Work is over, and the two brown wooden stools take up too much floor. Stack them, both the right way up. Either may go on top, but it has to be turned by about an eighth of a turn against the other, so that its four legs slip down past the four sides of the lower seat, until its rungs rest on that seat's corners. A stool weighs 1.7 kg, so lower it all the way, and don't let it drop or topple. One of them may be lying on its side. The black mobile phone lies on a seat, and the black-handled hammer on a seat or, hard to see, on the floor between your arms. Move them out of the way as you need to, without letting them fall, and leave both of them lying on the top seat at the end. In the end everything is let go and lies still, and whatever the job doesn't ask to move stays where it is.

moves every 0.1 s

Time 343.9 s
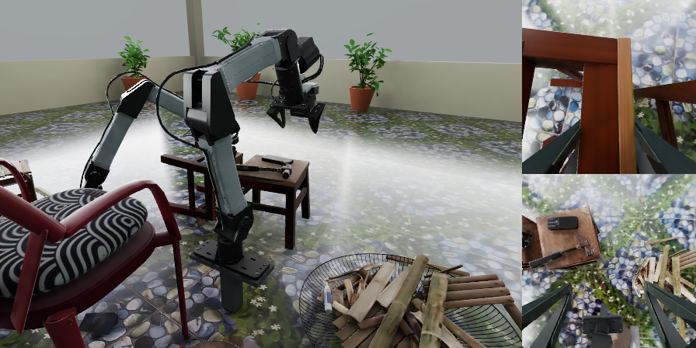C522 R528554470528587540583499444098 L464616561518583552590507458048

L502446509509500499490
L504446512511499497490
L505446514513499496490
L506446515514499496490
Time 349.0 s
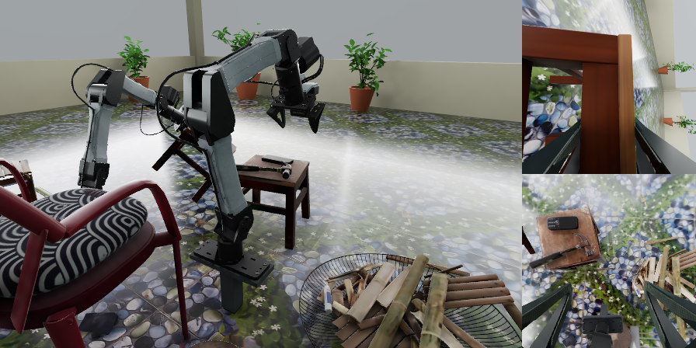C522 R528554470528587540583499444098 L425591610570557544565424494048

L488515467488524464490
L484516465488526462490
L480519462488527462490
L478520460488528462490
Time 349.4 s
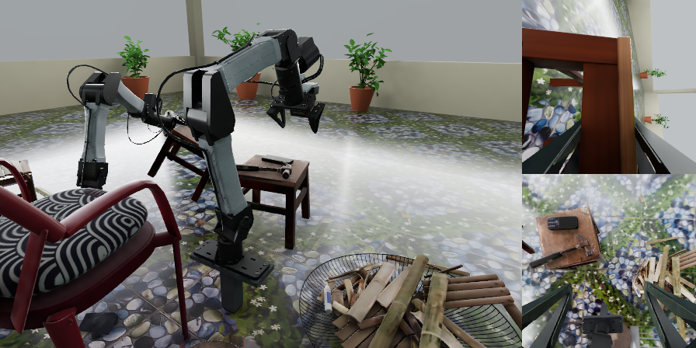C522 R528554470528587540583499444098 L410594613579541546548413495048

L480524458489528464490
L481527457489528466490
L488528455490528470490
L493529454490528473490
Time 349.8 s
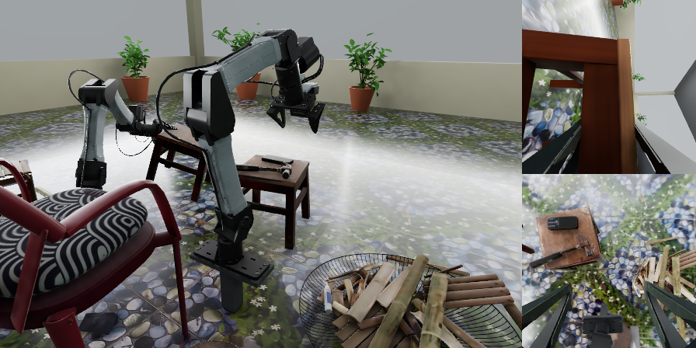C522 R528554470528587540583499444098 L396600616585525546529404497048

L499529453490528477490
L502529451491528479490
L504529449491528481490
L504530447490527482490
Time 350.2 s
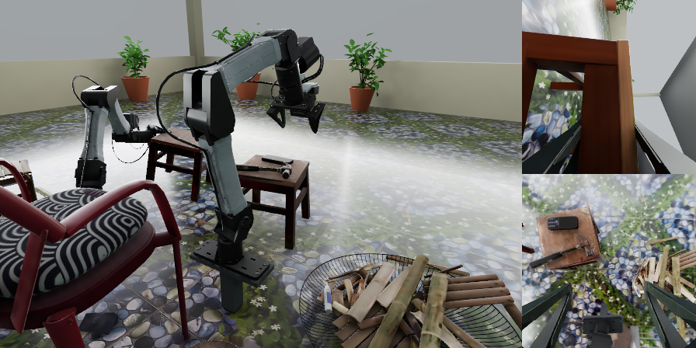C522 R528554470528587540583499444098 L390604618587515548518402498048

L506531445490528484490
L508531444490528486490
L511532443489528487490
L512533443489528488490
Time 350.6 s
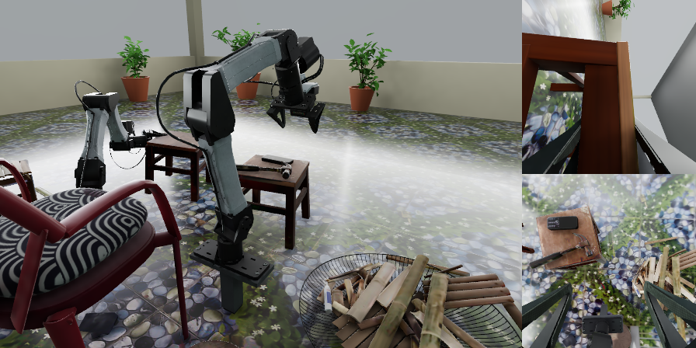C522 R528554470528587540583499444098 L385608619587508549509400499048

L513536443488528489490
L513537444488528490490
L514530449490526493490
L516523455492523495490
